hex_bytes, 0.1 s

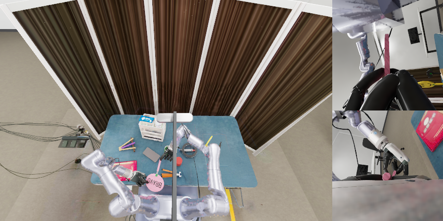R -41 1036 348, -87 20 -45, 7 96 28, 12, tips -11 99 107, -31 107 138, -31 74 86, -43 74 67, -58 71 57. L -122 1103 210, 93 -27 -26, 34 91 26, 6, tips 16 99 108, 42 103 136, 34 77 77, 47 83 63, 62 81 51. Camera 1289, 0 79 62, 100 0 0

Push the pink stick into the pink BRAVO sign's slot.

7E87FF817800800800FFF8008008008008008008008008008008008008008008008077FD7FD800800800FFF800800800800800800800800800800800800800800800
